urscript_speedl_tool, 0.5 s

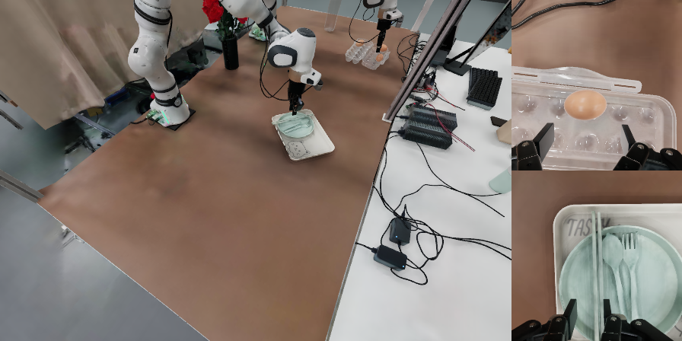R 173 699 853, 0 100 0, 28 0 -96, 32. L 784 698 1441, 15 97 -16, -47 -7 -88, 74. Camera 778, -1 82 58, 100 2 0

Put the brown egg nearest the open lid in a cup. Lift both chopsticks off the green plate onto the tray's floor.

speedl(in_tool([0.000, 0.000, -0.001, 0.00, 0.00, 0.00]), a=5) # right
rq_move(163) # right
speedl(in_tool([0.000, -0.001, 0.001, 0.00, 0.00, -0.01]), a=5) # left
rq_move(38) # left
